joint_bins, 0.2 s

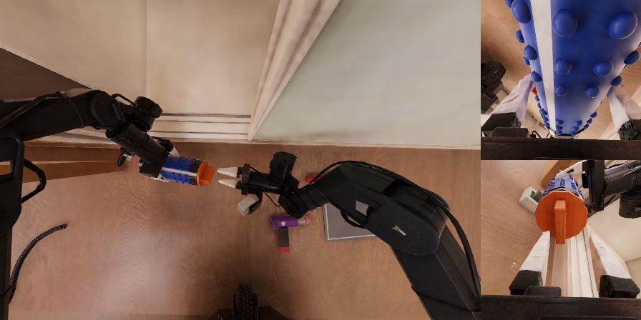R joints 32 134 -75 -66 47 -102, 295 63 160, 15 98 -13, 71 -1 71, 43. L joints -9 116 -117 56 -7 -90, 321 229 136, -50 -18 -85, 86 -21 -47, 76. Camera 357 7 605, -3 0 -100, -1 -100 0

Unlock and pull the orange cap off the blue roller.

131 140 110 129 127 127 107 128 128 128 128 128 128 90
